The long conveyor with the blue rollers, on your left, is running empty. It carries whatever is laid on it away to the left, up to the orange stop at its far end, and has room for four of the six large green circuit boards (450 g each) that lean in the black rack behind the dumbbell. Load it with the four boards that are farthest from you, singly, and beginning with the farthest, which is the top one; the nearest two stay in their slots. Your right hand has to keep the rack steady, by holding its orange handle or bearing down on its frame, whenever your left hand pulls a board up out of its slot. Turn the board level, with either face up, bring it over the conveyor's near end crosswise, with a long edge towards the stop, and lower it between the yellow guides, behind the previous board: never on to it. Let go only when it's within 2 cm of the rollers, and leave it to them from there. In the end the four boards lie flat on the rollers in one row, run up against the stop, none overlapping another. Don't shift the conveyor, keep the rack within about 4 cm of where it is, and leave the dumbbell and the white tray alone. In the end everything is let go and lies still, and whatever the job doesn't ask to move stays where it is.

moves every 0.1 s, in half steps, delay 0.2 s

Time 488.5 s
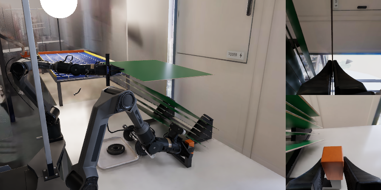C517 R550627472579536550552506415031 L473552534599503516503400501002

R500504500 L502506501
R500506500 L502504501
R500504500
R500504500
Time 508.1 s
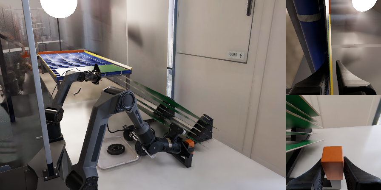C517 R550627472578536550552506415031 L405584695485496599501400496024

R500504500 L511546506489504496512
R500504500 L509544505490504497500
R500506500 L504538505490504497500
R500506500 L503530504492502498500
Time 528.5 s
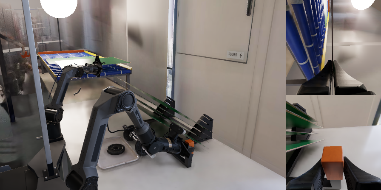C517 R550627472578536551552506415031 L410571689488499599500400499002

R500504500 L486534526
R500504500 L482550536501500503499
R500504500 L485562535
R500504500 L489568528
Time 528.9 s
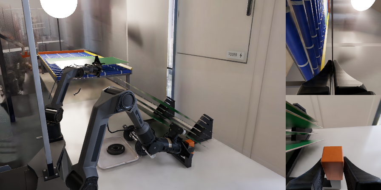C517 R550627472578536551552506415031 L408573692487499599499400498002

R500504500 L498560517
R500504500 L501550507
R500504500 L501538503
R500504500 L498532499
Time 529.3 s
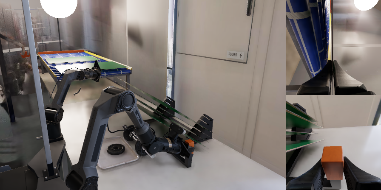C517 R550627472578536551552506415031 L407583695488500599499400500002

R500504500 L494520499
R500504500 L494512499
R500504500 L494506499
R500504500 L492502498504496502499
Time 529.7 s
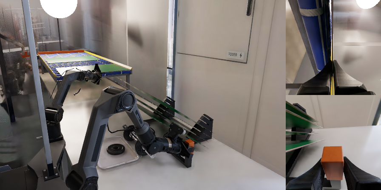C517 R550627472578536551552506415031 L407587695489501599499400501002

R500504500 L493502496
R500504500 L493504496
R500504500 L494502499
R500504500
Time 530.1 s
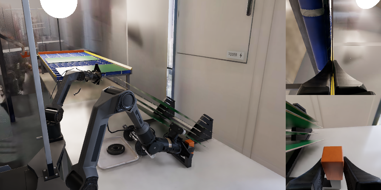C517 R550627472578536551552506415031 L407587695489500599500400500002

R500504500
R500504500
R500504500
R500504500
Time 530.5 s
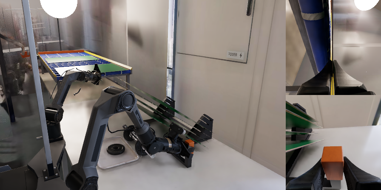C517 R550627472578536551552506415031 L406587695487499599500400499002

R500504500
R500504500
R500504500
R500504500
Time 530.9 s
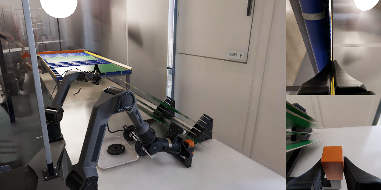C517 R550627472578536551552506415031 L406588695487499599500400499002

R500504500
R500504500
R500504500
R500504500
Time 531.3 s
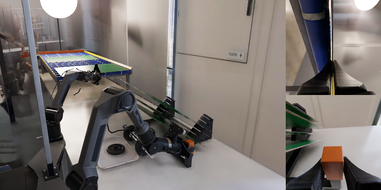C517 R550627472578536551552506415031 L406588695487499599500400499002

R500504500
R500504500
R500504500
R500504500
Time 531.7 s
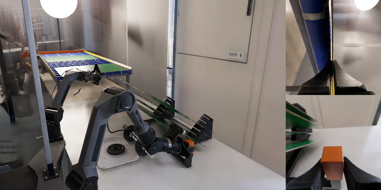C517 R550627472578536551552506415031 L406588695487499599500400499002

R500504500
R500504500
R500504500
R500504500
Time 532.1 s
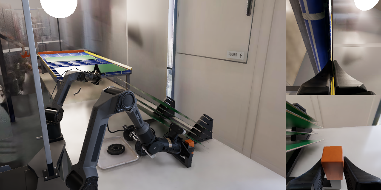C517 R550627472578536551552506415031 L406588695487499599500400499002

R500504500
R500504500
R500504500
R500504500
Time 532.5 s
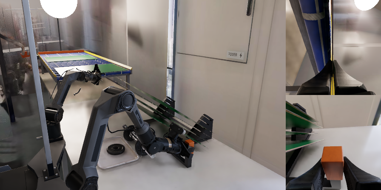C517 R550627472578536551552506415031 L406588695487499599500400499002

R500504500
R500504500
R500504500
R500504500
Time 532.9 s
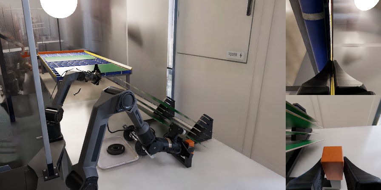C517 R550627472578536551552506415031 L406588695487499599500400499002

R500504500
R500504500
R500504500
R500504500
